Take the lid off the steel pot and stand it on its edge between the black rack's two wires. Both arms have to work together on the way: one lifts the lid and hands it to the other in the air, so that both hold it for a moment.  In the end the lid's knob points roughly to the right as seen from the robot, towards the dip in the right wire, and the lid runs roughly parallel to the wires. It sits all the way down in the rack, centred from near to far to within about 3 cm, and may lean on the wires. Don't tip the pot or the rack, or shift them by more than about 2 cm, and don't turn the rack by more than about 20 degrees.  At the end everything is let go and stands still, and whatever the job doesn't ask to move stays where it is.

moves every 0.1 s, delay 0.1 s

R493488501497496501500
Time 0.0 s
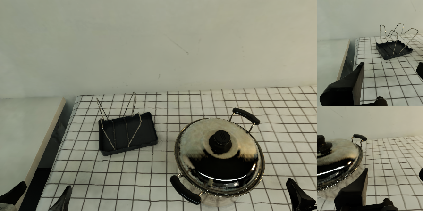C547 R576604291504537593600506493101 L430602293507532594599504491101

R486475501494492502500
R477460505490487502500
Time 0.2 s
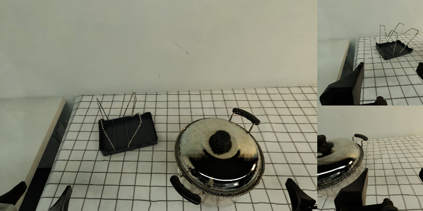C547 R574602291502539592600506496101 L430602293507532594599504491101

R472452509487485502500
R466455515484485501479
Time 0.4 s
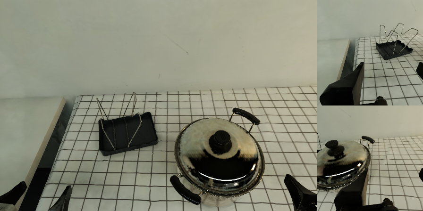C547 R570595292494544590600508503101 L430602293507532594599504491101

R463460519482485499479
R461474520482488497490
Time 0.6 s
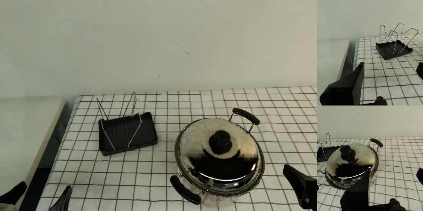C547 R564587295485552584599509512086 L430602293507532594599504491101

R461484519484492496500
R465490520487496494500
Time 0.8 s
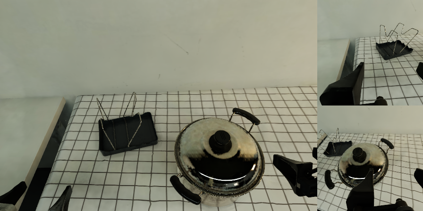C547 R556583298477561576597511520081 L430602293507532594599504491101

R480493515492499495500
R477498513494499495500
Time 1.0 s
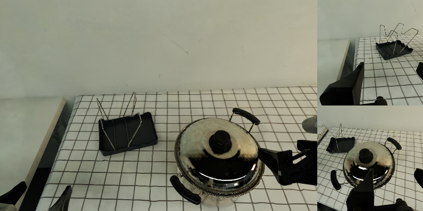C547 R551581301477567571597510522081 L430602293507532594599504491101

R474502511494498494500
R471503511495498494500
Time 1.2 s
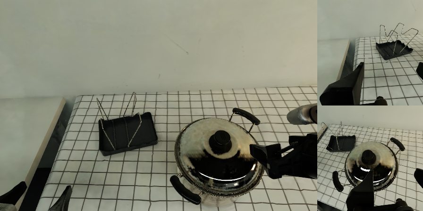C547 R547581302478570568597508523081 L430602293507532594599504491101

R475502511496499494500
R484501508498500496500
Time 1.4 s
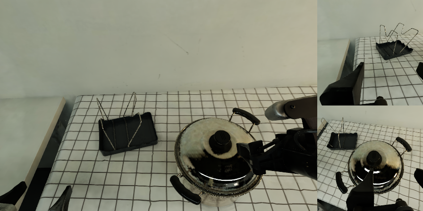C547 R542582304479573565597506524081 L430602293507532594599504491101

R488502506498500496500
R489503505499500496500
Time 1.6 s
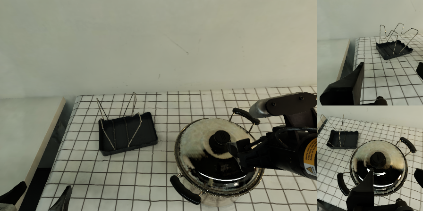C547 R539583305481575563597504525081 L430602293507532594599504491101

R490502505499500497500
R491501504
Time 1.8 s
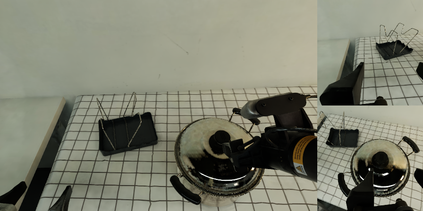C547 R537584305482576562597503525081 L430602293507532594599504491101

R492500504500500497500
R493500504500500497500
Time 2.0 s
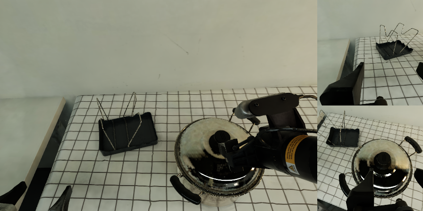C547 R535585306482577562597502525081 L430602293507532594599504491101

R493501504500500497500
R493501504
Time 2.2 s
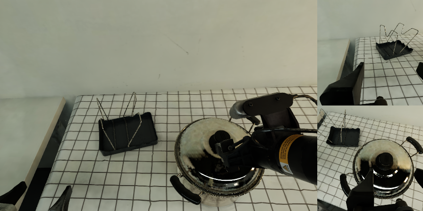C547 R534585306483577561597501526081 L430602293507532594599504491101

R496500503
R499498503
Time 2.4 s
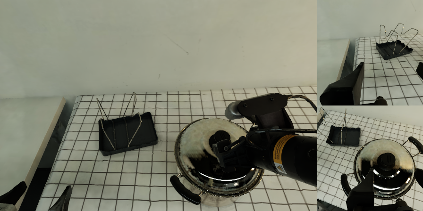C547 R532586306483578561597501526081 L430602293507532594599504491101

R500498503
R501498503
